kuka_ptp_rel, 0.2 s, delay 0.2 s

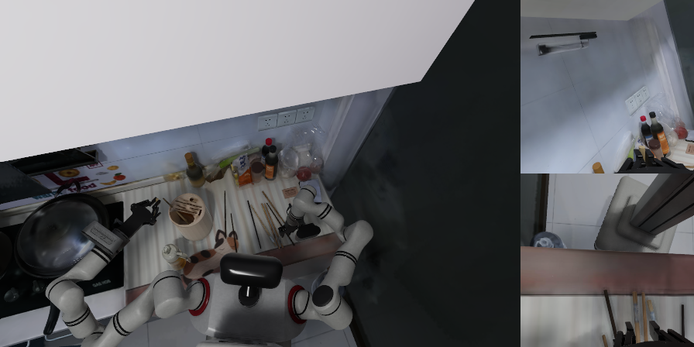R joints 64 81 -114 -87 -95 -103 37, 302 -131 82, -10 10 -99, -40 91 13, 25. L joints 38 -71 9 115 40 75 -137, 253 327 441, 89 -41 -19, -45 -83 -32, 7. Camera -86 -19 1251, 51 2 -86, 8 -100 2

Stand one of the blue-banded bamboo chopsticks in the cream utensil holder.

R: PTP_REL {A1 -1.69, A2 -0.62, A3 -1.78, A4 -2.65, A5 -1.91, A6 0.35, A7 -3.12}
R: GRIP(26.0)
L: PTP_REL {A1 -0.35, A2 -3.06, A3 4.56, A4 1.97, A5 1.40, A6 -6.45, A7 -6.65}
L: GRIP(0.0)
